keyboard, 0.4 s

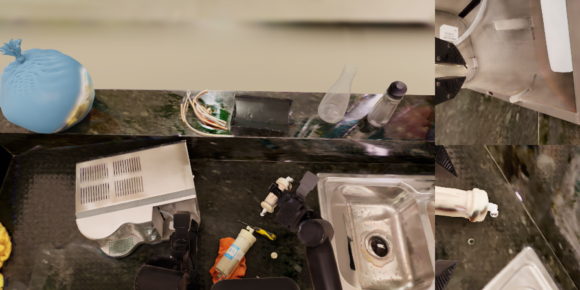R 242 1220 474, 15 83 53, 82 20 -54, 103. L -119 1207 362, 2 73 68, 100 0 -3, 16. Camera 1298, -1 87 49, 100 2 0

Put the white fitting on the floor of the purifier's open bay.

R> a16 f4 w9 e1 j1 x1 L> a6 f11 w8 q2 x16
